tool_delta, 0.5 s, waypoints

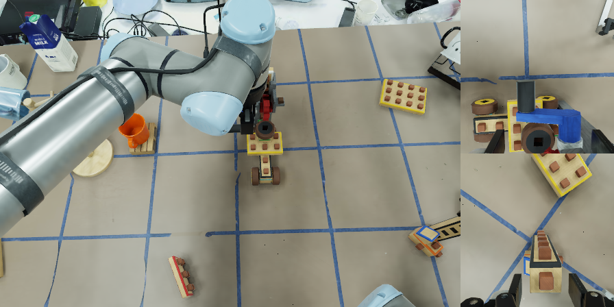R 468 634 126, -1 100 -1, 60 0 -80, 50. L 8 599 380, -1 99 13, 1 -13 99, 84. Camera 802, -5 91 42, 100 5 0

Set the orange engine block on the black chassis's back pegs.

R500500515500500500500 L500500500500500500501
